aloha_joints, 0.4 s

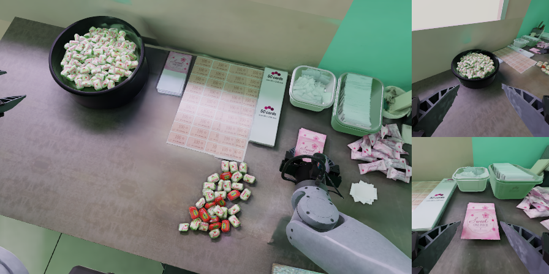R joints -54 -36 1 -100 77 -14 -49, 453 -212 24, 83 -4 -56, -4 -100 0, 76. L joints 152 -21 -138 -84 -54 4 -52, 363 487 198, 70 -43 -57, -52 -85 0, 83. Camera 102 -29 846, 37 10 -92, 26 -97 0
[2.660, -0.374, -2.413, -1.460, -0.942, 0.073, -0.900, 1.00, -0.940, -0.626, 0.022, -1.751, 1.342, -0.237, -0.858, 0.92]

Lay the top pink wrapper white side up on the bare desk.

[2.660, -0.374, -2.413, -1.460, -0.942, 0.073, -0.900, 1.00, -0.959, -0.617, 0.012, -1.765, 1.325, -0.258, -0.868, 0.99]
